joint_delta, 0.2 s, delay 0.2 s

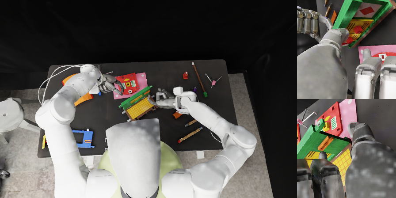R joints 56 -50 11 88 124 -40 -16, 484 -84 120, 82 51 -26, 52 -85 -2, 59, tips -48 -58 203, -44 -126 202, -20 -74 103, 1 -77 96, 20 -84 87. L joints 106 -21 -61 58 -12 40 7, 482 109 132, -61 -58 -54, 64 4 -76, 41, tips -47 69 201, -46 119 201, -20 74 102, 0 76 96, 18 82 86. Camera 58 -20 1217, 33 -2 -94, -3 -100 1

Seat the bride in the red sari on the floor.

R515494480473514512488496t501498500i500501500m500500500 L500500500500500500500499t500500500i500501500
